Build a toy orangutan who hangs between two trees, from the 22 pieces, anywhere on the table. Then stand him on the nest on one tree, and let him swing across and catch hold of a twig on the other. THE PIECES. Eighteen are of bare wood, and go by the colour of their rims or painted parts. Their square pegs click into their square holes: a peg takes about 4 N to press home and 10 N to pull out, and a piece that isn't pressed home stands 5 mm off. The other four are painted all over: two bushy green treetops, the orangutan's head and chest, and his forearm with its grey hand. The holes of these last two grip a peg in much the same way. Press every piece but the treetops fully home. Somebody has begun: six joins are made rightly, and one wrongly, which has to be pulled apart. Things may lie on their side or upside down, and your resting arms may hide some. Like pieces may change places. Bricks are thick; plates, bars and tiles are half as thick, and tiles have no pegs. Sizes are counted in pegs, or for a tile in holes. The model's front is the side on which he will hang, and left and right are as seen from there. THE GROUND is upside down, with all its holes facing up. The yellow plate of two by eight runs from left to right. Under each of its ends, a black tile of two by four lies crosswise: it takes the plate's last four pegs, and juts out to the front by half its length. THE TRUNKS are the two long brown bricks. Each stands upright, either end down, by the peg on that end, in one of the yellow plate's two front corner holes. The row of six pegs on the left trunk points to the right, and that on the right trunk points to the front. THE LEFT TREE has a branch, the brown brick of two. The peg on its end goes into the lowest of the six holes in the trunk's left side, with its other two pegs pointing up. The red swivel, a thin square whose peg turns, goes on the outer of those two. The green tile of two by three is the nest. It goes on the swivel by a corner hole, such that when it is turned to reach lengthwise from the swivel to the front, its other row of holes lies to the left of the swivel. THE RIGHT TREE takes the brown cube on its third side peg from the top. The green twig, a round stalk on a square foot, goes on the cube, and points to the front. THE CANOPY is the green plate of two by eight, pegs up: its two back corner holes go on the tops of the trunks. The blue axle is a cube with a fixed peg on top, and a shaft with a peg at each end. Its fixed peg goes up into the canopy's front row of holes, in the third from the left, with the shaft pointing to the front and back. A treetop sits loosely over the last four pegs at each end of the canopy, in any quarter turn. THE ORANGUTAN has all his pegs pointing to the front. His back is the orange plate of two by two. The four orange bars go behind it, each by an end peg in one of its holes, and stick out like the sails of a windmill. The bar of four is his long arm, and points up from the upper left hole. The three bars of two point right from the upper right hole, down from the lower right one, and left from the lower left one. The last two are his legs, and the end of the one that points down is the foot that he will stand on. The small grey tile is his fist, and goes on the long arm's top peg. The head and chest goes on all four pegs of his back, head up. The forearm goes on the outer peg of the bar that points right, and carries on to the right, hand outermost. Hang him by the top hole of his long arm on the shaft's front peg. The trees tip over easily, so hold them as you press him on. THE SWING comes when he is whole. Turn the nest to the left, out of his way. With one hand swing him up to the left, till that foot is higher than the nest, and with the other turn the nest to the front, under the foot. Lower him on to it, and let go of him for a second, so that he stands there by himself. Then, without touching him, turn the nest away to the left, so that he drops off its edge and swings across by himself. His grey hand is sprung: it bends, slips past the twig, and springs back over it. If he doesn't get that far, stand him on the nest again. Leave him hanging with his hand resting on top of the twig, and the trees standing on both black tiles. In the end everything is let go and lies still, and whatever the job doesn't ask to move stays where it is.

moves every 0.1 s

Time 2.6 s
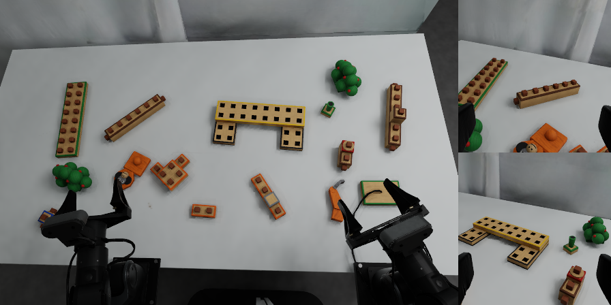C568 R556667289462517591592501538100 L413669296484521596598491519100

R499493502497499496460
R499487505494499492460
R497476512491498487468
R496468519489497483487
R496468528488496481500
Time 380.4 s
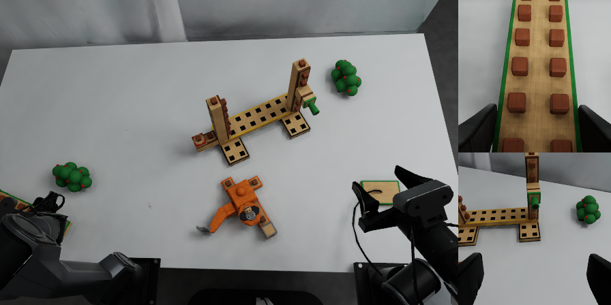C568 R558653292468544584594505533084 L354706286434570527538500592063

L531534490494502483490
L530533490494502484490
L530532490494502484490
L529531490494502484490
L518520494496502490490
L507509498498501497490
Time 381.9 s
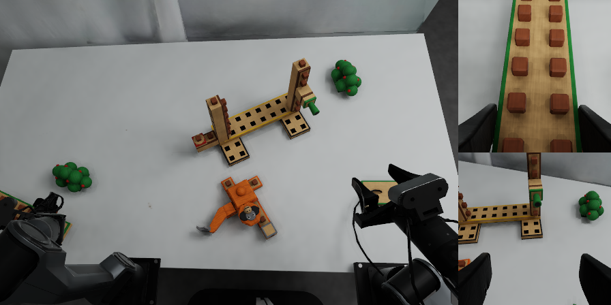C568 R556652294468549581594506533071 L356703285435571526539502592063

R478493521486496503500 L511461520506509505490
R475491525486495506500 L514458526509512506490
R480491518493495505500 L509469520507508505490
R484490522496496506500 L512472518507509504490
R487490529496498506500 L516472519507510505490
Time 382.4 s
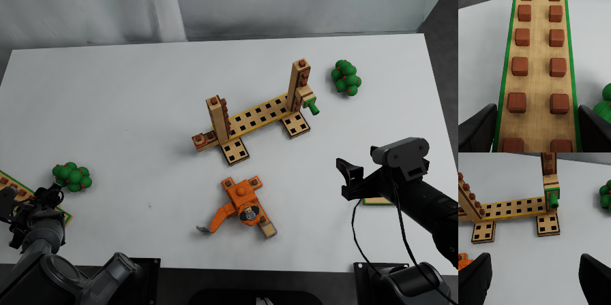C568 R549650303462559571592517535070 L362693292437566540551497586063

R485486536495497508500 L521469522509512506490
R488488528497498507500 L515475517507510505490
R493489529499499507500 L516476517507510504490
R497491532499499508500 L518474520507511504490
R498488539500499509500 L522471524507514505490
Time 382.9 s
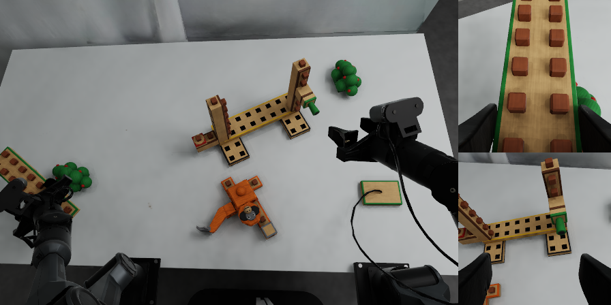C568 R546645318455558568589529534070 L371685299442560555564493576063

R497490528501499507500 L516476518506510504490
R501491528502500507500 L514477522505510503490
R505490532503501507500 L514475527505512503490
R508489539503502508500 L516471534505515503490
R505491528503501506500 L511473527505511503490
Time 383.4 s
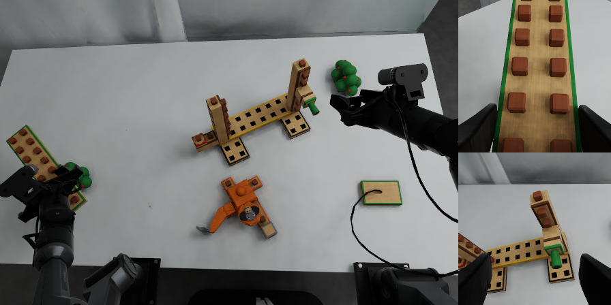C568 R548643333451553570587538532070 L379680308452558566576490564063

R502494514502500503500 L513472528505512503490
R499496503 L517471532505514503490
R499497500 L520468536505516503490
R499498499 L523468536504517503490
R499498499 L525470534503517503490
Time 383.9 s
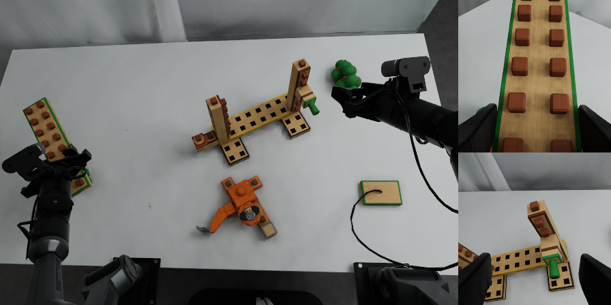C568 R549642335451551571586539532070 L387673319466555576587489547063

R498498499 L526472532503517502490
R498499499 L528472531503517502490
L530471530503517503490
L530471528503516502490
L532471526503516502490
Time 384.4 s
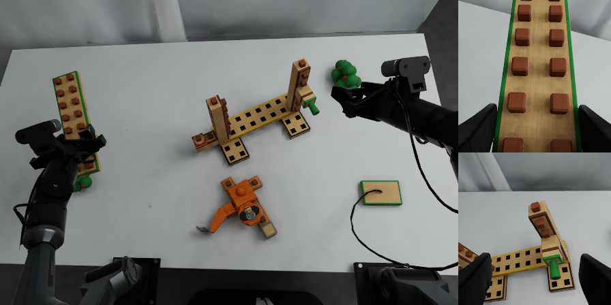C568 R549642335450551571586539533070 L400666330484554582597491524063

L533471525503516502490
L533472523503516502490
L535471521503516502490
L537471519503517502490
L536471517503516502490
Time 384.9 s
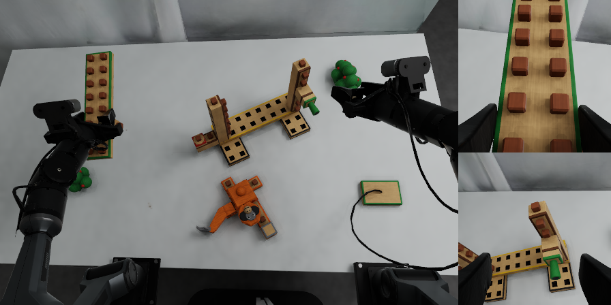C568 R549642335450551571586539533070 L415658337503554584600492501063

L537471515503516502490
L539470514503516502490
L538471512503516503490
L538471509503516503490
L539471507504516502490
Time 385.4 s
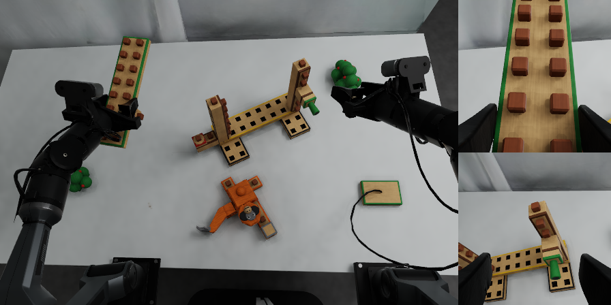C568 R549642335450551571586539533070 L431651341522554581597495477063

L538471506504516502490
L539471504504516502490
L541470502504516502490
L540471500503516502490
L540471497503516503490
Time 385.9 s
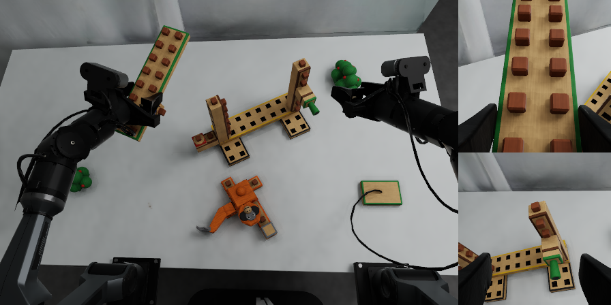C568 R549642335450551571586539533070 L447644341538554575589499455063

L540471495504516503490
L538472494504516502490
L538472493504516502490
L540473492503517503490
L538474492503516502490
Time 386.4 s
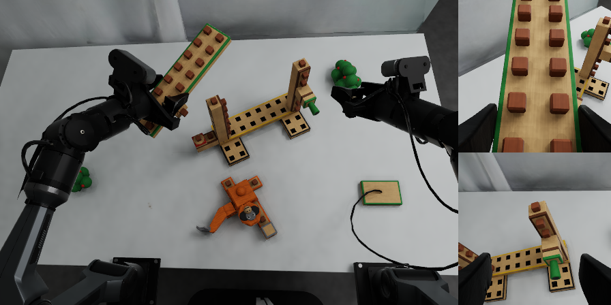C568 R549642335450551571586539533070 L464638337553556564576503435063

L538480499502515503490
L540486507500514503490
L541490511500514504490
L540496514499513504490
L538500515498512503490
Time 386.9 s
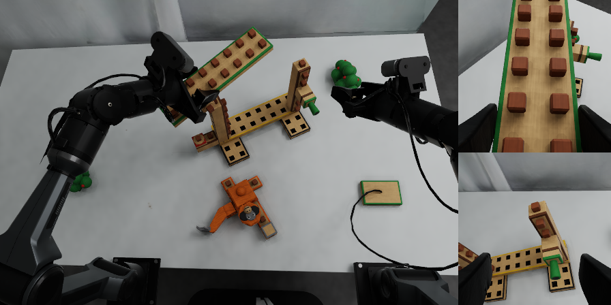C568 R549642335450551571586539533070 L480638340561562550561504421063

L538502516498512503490
L527499512499508502490
L528501510500508502490
L529503510500508502490
L530504510500508502490
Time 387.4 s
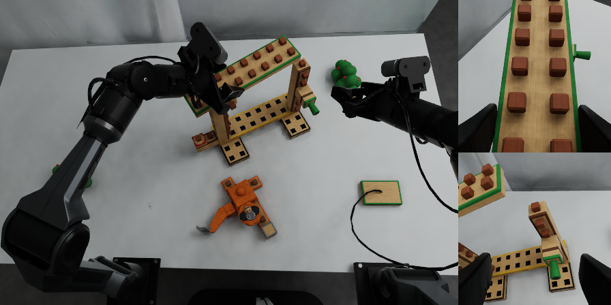C568 R549642335450551571586539533070 L493645345563568538550502413063

L527503508500507502490
L519503506501505501490
L514501504501504500490
L510500503502503499490
L508497503502502498490
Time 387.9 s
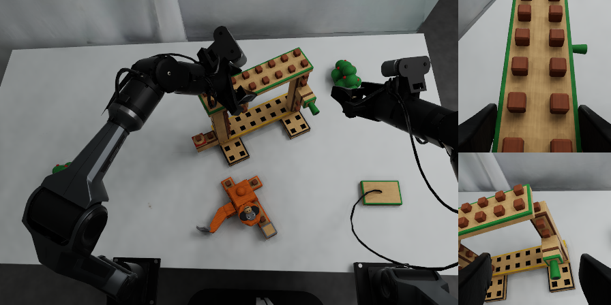C568 R549642335450551571586539533070 L499652346563572531543501410063

L508494502503501498490
L508494503503501497490
L508495503502500497490
L507497503502500498490
L507496502502500498490
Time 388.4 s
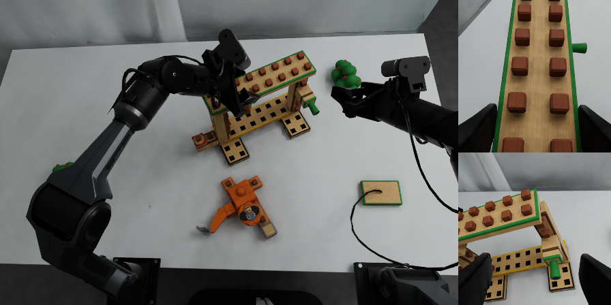C568 R549642335450551571586539533070 L500654347563571530542502409063

L506494502502500498490
L504494501
L503493501
L503493501
L503493501
L503493501
L503493501
L502493501
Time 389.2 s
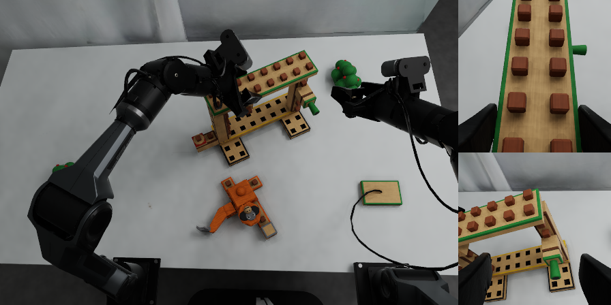C568 R549642335450551571586539533070 L501654347563571531542502409063

L502494501
L501494501
L501495501
L500496501
L500498500
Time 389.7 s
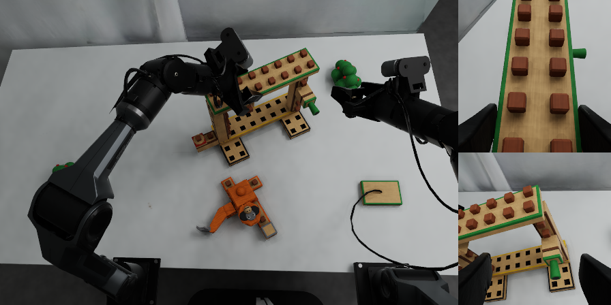C568 R549642335450551571586539533070 L502653347564570531542502409063

hold
hold
L499501500500500499490
L498503500
L497503500
L496504499
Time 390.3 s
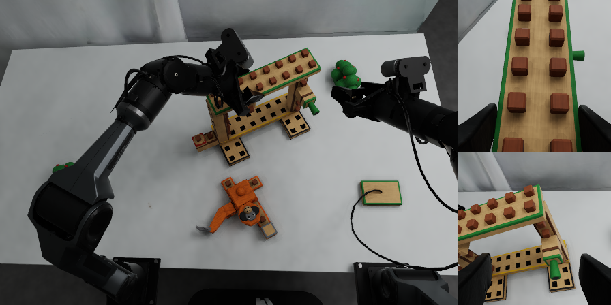C568 R549642335450551571586539533070 L502653347565569531541502409063

L497503499
L497502500
L497501500
L496501500
L497500500
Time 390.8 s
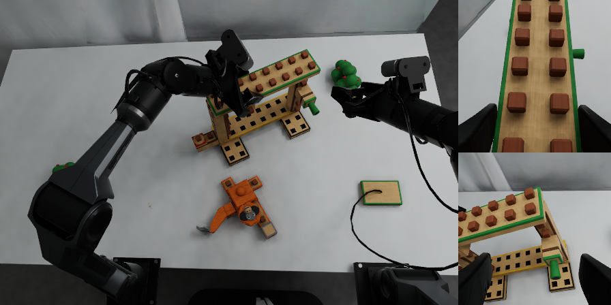C568 R549642335450551571586539533070 L502654347565570530541501409063

L497500500
L498499500
hold
hold
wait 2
L501501500499501499490
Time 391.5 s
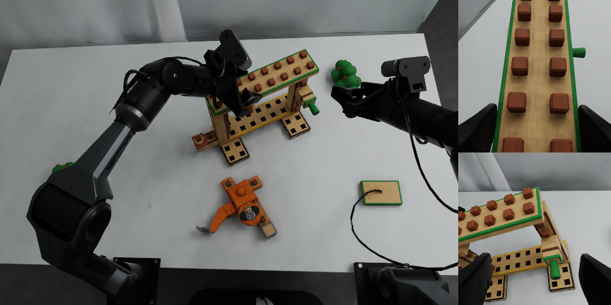C568 R549642335450551571586539533070 L502654347565570531541502409063

L501501501
L501503501
L501506500
L501507500
L501508500
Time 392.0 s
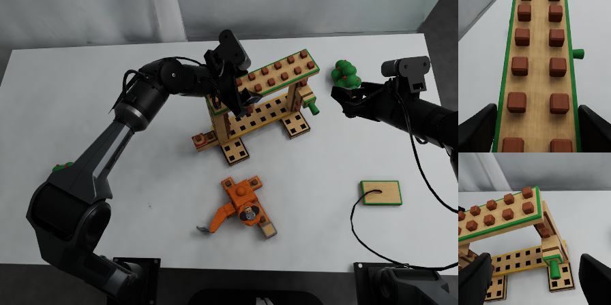C568 R549642335450551571586539533070 L502654347566569530541501409063

L501508501
L501508501
L501507501
L500507501
L500506501
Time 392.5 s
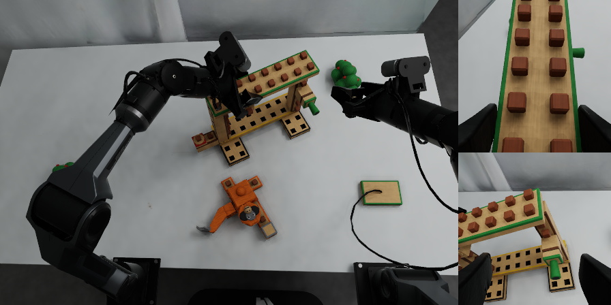C568 R549642335450551571586539533070 L502655347566569530541501409063

L500506501
L500506501
L500506501
L500506501
L500505501
L500505501
L500504501
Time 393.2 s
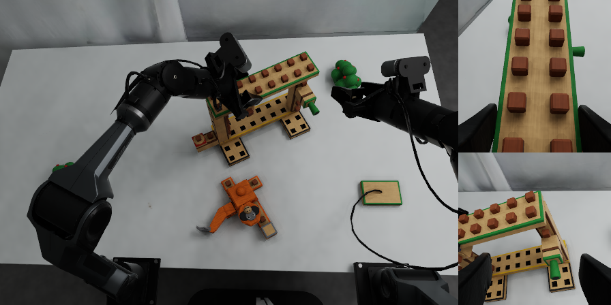C568 R549642335450551571586539533070 L502656347566569530541500409063

hold
hold
hold
R493496510498496498460
R485493520496493496460
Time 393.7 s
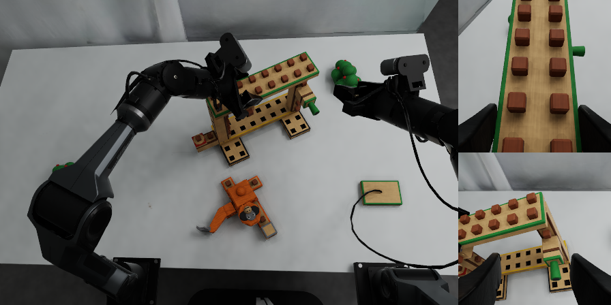C568 R548641337449551569586538534046 L502656347566569530541500409063

R479492530494491493460
R476496534492491491463
R477499534492492491476
R478504535492494490495
R479507535493496489500
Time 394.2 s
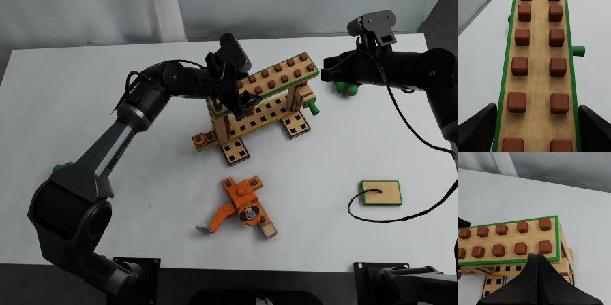C568 R538640351448563557585532542000 L502656347566569530541500409063

R480508533494498489500
R487506523495499492500
R491508518496500493500
R492510516497501494500
R492510516498501494500
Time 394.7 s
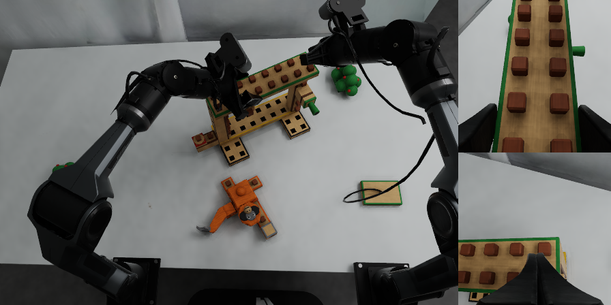C568 R533644360454572552587525542000 L502656347566569530541500409063

R493510514499502495500
R495508512499502496500
R496505510499501497500
R496504510500501497500
R496504509500501497500
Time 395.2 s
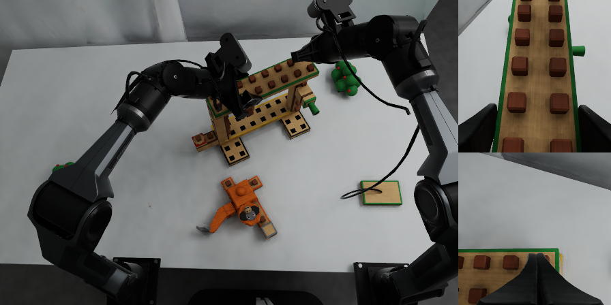C568 R531647363458575551589522541000 L502656347566569530541500409063

R496504509500501497500
R496504509
R498502506
R499501504
R499500503
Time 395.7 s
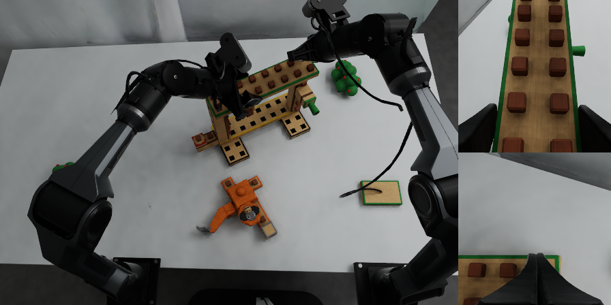C568 R530648365460576551589520541000 L502656347566569530541500409063

R499499503
R499499503
R499499503
R500500502
hold
hold
